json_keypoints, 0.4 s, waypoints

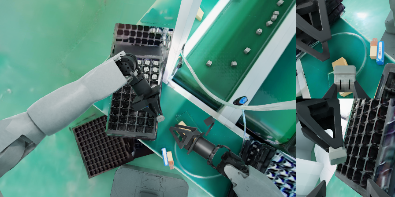R 459 -17 221, 41 87 -29, 28 -42 -86, 43. L 500 53 220, -63 -64 -44, -49 77 -42, 17. Camera 404 68 918, 20 5 -98, 19 -98 -1
{"right": {"points": [410.5, -120.4, 255.7, 450.6, -3.3, 247.8, 468.3, -29.8, 193.7]}, "left": {"points": [574.9, 129.8, 273.4, 490.6, 67.0, 212.7, 508.6, 38.7, 228.2]}}

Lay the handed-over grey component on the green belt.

{"right": {"points": [392.1, -138.2, 251.3, 425.9, -18.9, 257.3, 447.6, -39.1, 201.1]}, "left": {"points": [555.8, 107.3, 251.5, 465.5, 34.9, 216.3, 481.9, 13.9, 230.5]}}
